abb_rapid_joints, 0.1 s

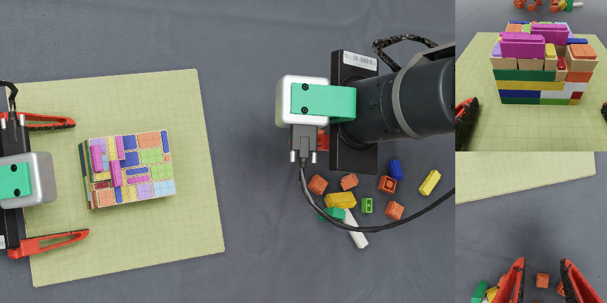R joints 25 140 -64 -15 -74 -8, 400 -163 82, 3 22 -98, 100 -9 1, 29. L joints 4 139 -81 -53 17 100, 356 58 9, 10 -93 -34, -99 -11 0, 98. Camera 303 190 704, 10 -39 -91, -5 -92 39
T_ROB_R: MoveAbsJ [24.8,139.8,-63.9,-14.7,-73.7,-7.8], vmax, fine, tool0;
T_ROB_R: g_MoveTo 29.2;
T_ROB_L: MoveAbsJ [3.6,139.2,-81.1,-52.7,17.0,100.0], vmax, fine, tool0;
T_ROB_L: g_MoveTo 98.0;

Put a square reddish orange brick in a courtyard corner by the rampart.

T_ROB_R: MoveAbsJ [24.0,131.0,-67.5,-12.3,-70.9,-13.5], vmax, fine, tool0;
T_ROB_R: g_MoveTo 28.5;
T_ROB_L: MoveAbsJ [4.2,139.2,-81.4,-51.6,16.6,99.4], vmax, fine, tool0;
